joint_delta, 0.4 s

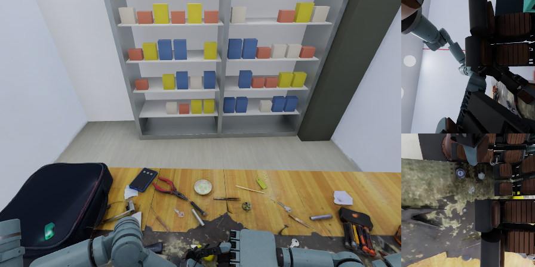R joints 146 -54 -30 106 66 30 148, 242 -97 15, 4 -2 -100, -54 -84 0, 29, tips -73 -77 105, -75 -113 112, -53 -126 111, -14 -81 61, 5 -92 52. L joints -124 -86 -19 79 -63 -55 37, 228 -88 91, 10 -79 61, -49 -57 -66, 145, tips -82 48 121, -117 208 89, -93 223 82, -12 82 61, 8 92 53. Torso joints 136. Base. Camera 56 2 664, 79 0 -61, 0 -100 0

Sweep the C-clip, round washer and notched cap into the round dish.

R479527541518546485450501t500499500i500500500r500500500l500500500 L500492500495507501496501t500499500i500500500m500500500r500500500l500500499 B500500500
